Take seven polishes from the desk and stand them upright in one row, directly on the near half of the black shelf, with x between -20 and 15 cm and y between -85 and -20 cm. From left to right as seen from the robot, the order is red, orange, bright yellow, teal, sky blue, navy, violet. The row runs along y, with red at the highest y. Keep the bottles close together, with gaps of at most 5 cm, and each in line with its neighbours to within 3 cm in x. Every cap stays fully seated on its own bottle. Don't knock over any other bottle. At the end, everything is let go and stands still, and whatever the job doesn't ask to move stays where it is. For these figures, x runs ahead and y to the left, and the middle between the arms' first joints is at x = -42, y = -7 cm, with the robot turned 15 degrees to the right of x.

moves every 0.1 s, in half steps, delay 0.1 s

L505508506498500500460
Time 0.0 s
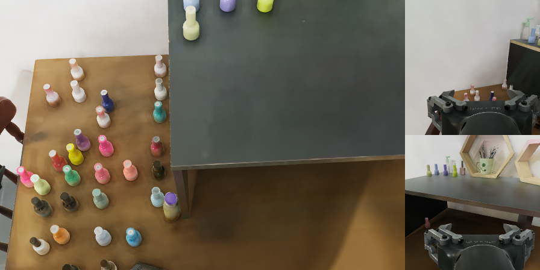C562 R608674308461529588591498541102e583684179 L405674334521529593598500478102e396679178

L507518511498500500460
L516534523492502503460e451470513
L519548530488502503460e430460525
L532570541476506506472
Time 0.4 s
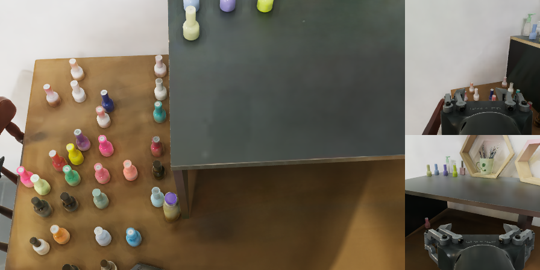C562 R608674308461529588591498541102e583684179 L407678337521532592597501477055e390677181

L537588549469506507484
L542588560465508511500e369422627
L544600562459508512500e352370658
L536600559461508514500
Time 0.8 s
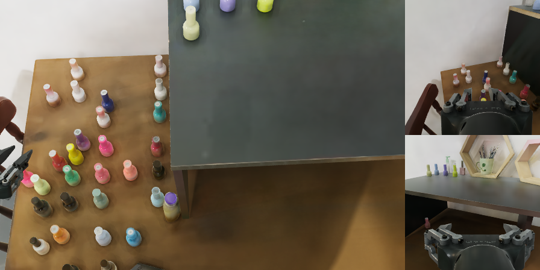C562 R608674308461529588591498541102e583684179 L416695348523554581596499473034e371667201

L529600556465506511500
L523584550477502508500e477460625
L516572545485502507500e497484595
L513552529492500503500
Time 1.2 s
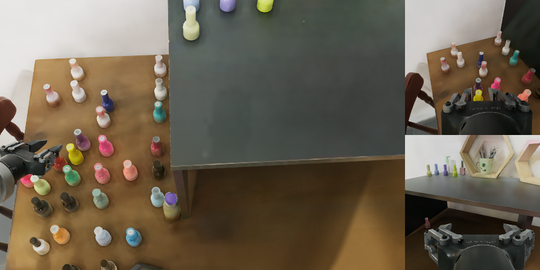C562 R608674308461529588591498541102e583684179 L423712359523570568595500469034e358653229

L508532521
L503518510
L500506504e497490510
L496500502e495484509
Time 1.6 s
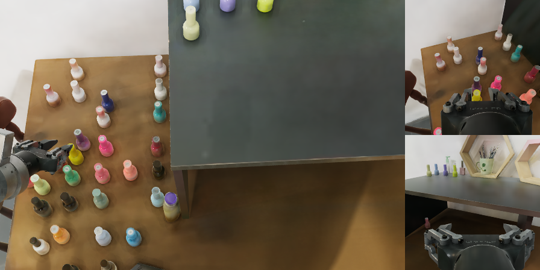C562 R608674308461529588591498541102e583684179 L425718362522572566595499469034e360655235

hold
hold
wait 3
L503512512
L504522522
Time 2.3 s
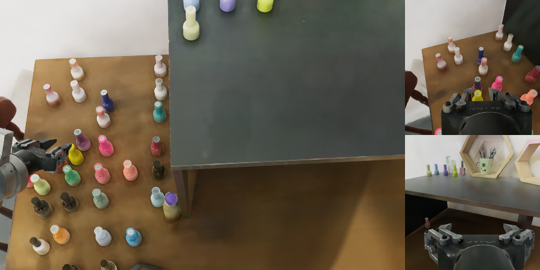C562 R608674308461529588591498541102e583684179 L425719362522572566595500469034e359654237

L507534531e511514533
L506540538e512510541
L508544541
L510546541
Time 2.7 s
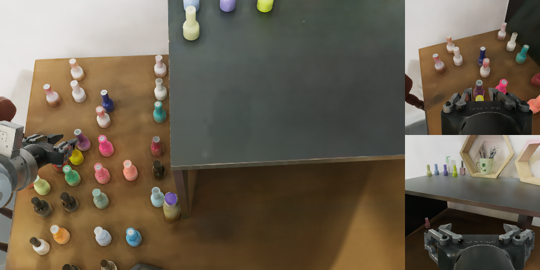C562 R608674308461529588591498541102e583684179 L426725369522572566595500469034e362657242

L509538535
L505530530e507496535
L504520520e499480532
L497514512
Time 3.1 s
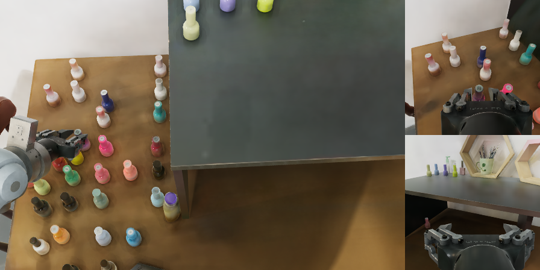C562 R608674308461529588591498541102e583684179 L429732375522572566595499469034e365661248

L496508504500500502467
L500502504500500500467
L504498502500502500478
L504498502500502500486
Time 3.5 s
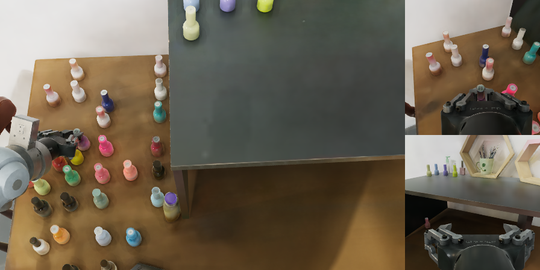C562 R608674308461529588591498541102e583684179 L428734376522572566595500469016e365660250

L502498502500500500486
L500498500500500500486
L502500500
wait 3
L502486502
L502472502
L506444503
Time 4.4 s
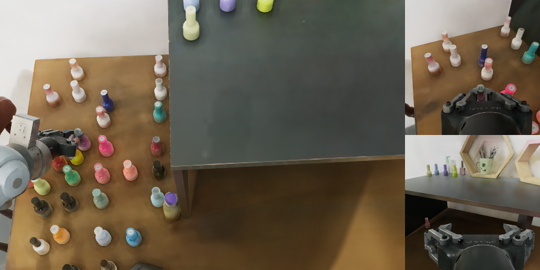C562 R608674308461529588591498541102e583684179 L429733376522572565595500469016e365659251

L508428503e485460511
L524400504504502500490e483452516
L532386501504504502490
L548376500508508497490
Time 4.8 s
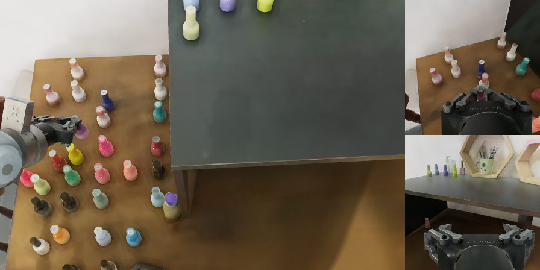C562 R608674308461529588591498541102e583684179 L431717377522572566595500469016e363652253

L554372499510510497490
L558374497510512497490e484422524
L564376496512516497490
L568382496512516497490
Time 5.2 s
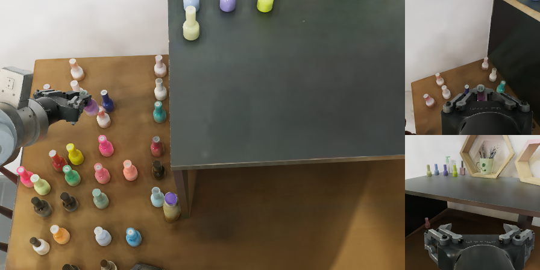C562 R608674308461529588591498541102e583684179 L443691377529567568592499462016e360640257

L574386493510516497490
L580388495510518497490
L584392494510518497490
L594402493508520497490
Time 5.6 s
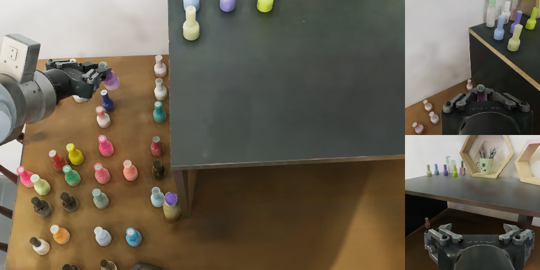C562 R608674308461529588591498541102e583684179 L458668376539561569587500451016e361628264

L600406493506520497490
L604416494502520500490
L604422496500518502490e546408558
L612434498498518502490
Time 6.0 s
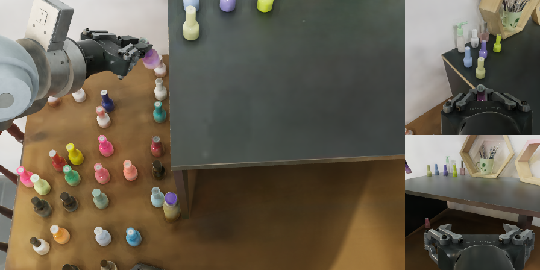C562 R608674308461529588591498541102e583684179 L479650374550559564579500439016e368613274

L614442499496518504490
L618456499495516507490e586398558
L621460503495516507490
L625476506495514509490
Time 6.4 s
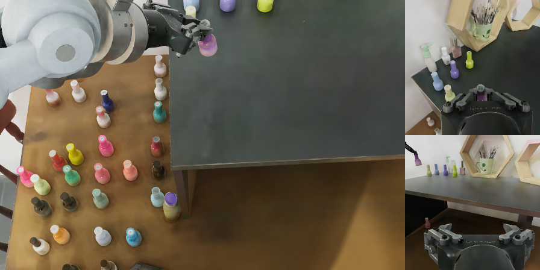C562 R608674308461529588591498541102e583684179 L505639372556563554570500428016e383595287

L626486510493512509490e623416545
L627500508493512509490e630426538
L622506517495510509490
L620528519495508507490
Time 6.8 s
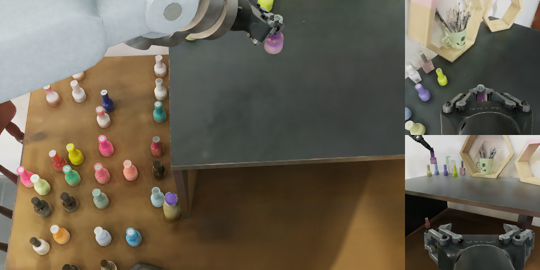C562 R608674308461529588591498541102e583684179 L532638371557569544561500421016e407580296

L620538519496506504490
L598554519e605504524
L578558517e588506516
L542554516
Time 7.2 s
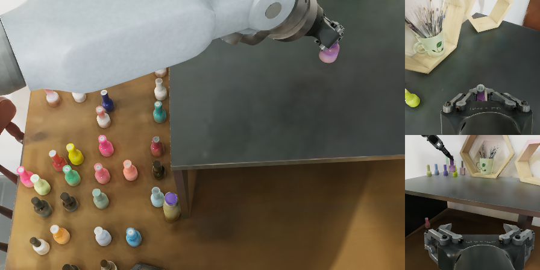C562 R608674308461529588591498541102e583684179 L555647373557572540558500418016e430580303

L525548510
L509538507
L504526504
L500512504e510494497
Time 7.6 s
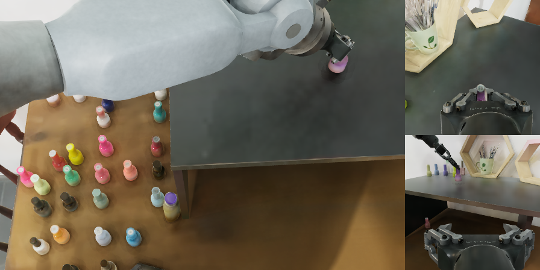C562 R608674308461529588591498541102e583684179 L560655374557572540558499419016e437583305

L500506502e508490495
hold
hold
hold
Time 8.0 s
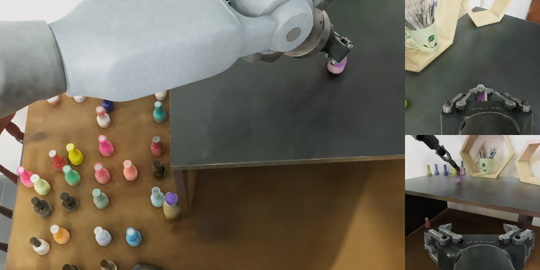C562 R608674308461529588591498541102e583684179 L560656374557572541558500419016e437582305

hold
L500504500
L500508500
L498512500
L498514500
L500514500e508494497
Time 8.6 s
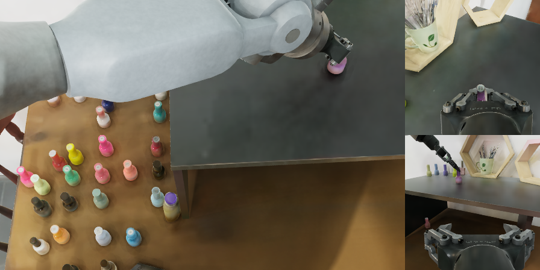C562 R608674308461529588591498541102e583684179 L560657375557571541559500419016e438582305

L500512500e508492497
L498516496
L500500500
L500500500500500500490
